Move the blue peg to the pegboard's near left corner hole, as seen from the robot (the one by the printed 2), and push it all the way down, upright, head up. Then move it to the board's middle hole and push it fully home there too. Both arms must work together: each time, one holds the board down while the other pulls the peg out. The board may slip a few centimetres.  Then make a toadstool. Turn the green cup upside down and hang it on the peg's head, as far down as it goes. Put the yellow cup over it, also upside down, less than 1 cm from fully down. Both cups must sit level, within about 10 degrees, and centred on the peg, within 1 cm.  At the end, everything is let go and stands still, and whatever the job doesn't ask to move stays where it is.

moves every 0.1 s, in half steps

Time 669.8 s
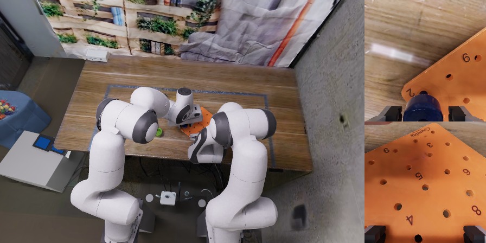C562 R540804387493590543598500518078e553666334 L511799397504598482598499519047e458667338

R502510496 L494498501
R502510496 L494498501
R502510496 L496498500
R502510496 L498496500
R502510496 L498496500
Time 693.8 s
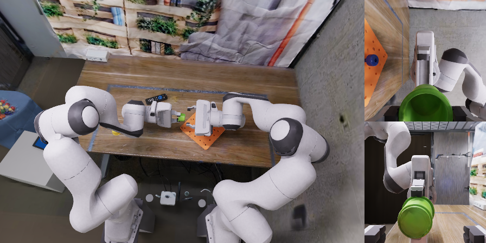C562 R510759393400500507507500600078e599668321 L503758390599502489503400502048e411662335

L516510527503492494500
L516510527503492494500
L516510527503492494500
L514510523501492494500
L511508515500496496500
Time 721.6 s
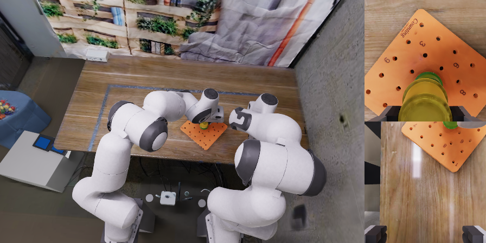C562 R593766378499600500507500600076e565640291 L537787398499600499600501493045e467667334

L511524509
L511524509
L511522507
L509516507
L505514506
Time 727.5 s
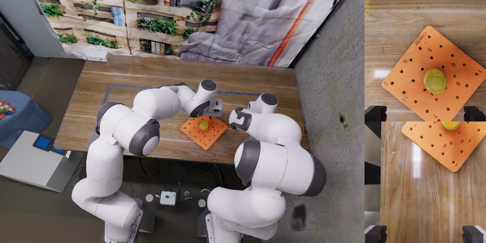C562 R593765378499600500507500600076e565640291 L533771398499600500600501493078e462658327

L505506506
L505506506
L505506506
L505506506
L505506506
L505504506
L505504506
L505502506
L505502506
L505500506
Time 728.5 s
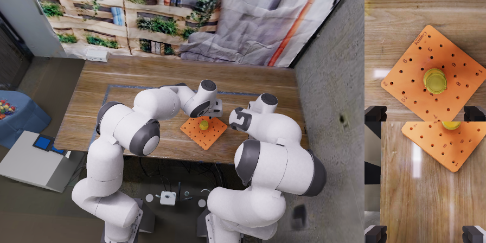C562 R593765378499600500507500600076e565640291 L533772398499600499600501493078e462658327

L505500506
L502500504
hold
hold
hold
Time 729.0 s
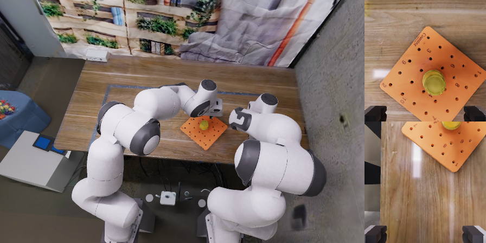C562 R593765378499600500507500600076e565640291 L534772399500600500600500494078e462659328

hold
hold
hold
hold
hold
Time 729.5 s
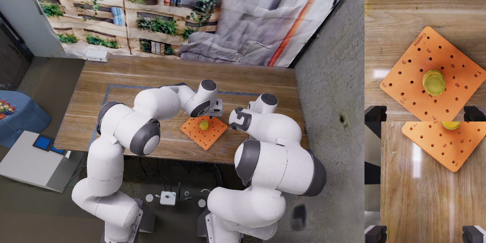C562 R593765378499600500507500600076e565640291 L534772399500600500600500494078e462659328

hold
hold
hold
hold
hold
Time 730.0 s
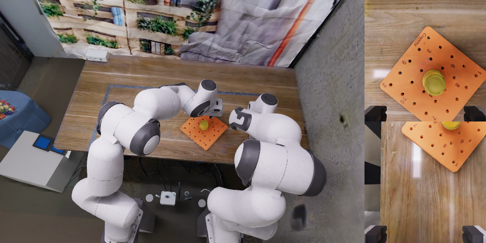C562 R593765378499600500507500600076e565640291 L533772399500600500600500494078e462659328

done
